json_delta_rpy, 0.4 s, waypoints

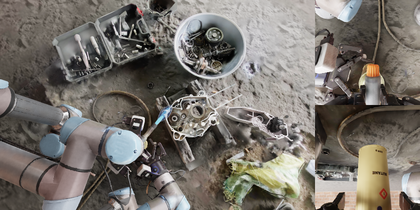R 314 -25 249, 16 89 -43, -98 18 0, 87. L 309 -20 375, 0 0 -100, -8 100 0, 25. Camera 374 -68 1097, 14 15 -98, 71 -71 0

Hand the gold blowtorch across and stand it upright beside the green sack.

{"right": {"position": {"x": 0.0, "y": 8.5, "z": -4.0}, "rotation": {"roll": 0.3, "pitch": 0.1, "yaw": 0.3}, "grip": 0.35}, "left": {"position": {"x": -0.1, "y": -0.3, "z": -0.5}, "grip": 0.00}}
